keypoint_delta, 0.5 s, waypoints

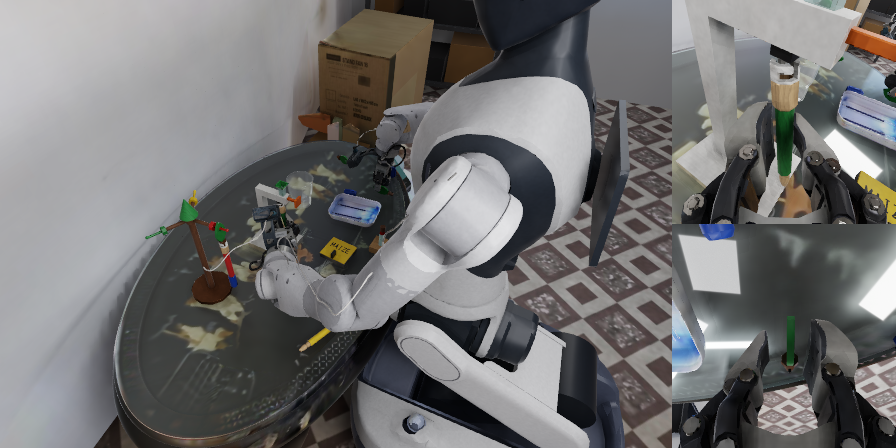R 151 928 1164, -11 99 3, 37 1 93, 29. L -150 822 892, -4 2 100, 98 -20 5, 14. Camera 958, 0 69 72, 100 0 0

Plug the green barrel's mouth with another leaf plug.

R501510502512501527490501473 L500500500486503499514497501
